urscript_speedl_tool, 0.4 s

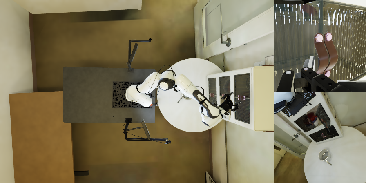R 801 1341 -70, 78 8 63, -63 0 78, 89. Camera 2016, -1 100 -2, 100 1 0

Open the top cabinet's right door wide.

speedl(in_tool([-0.002, 0.017, 0.017, 0.00, 0.00, 0.00]), a=5)
rq_move(0)
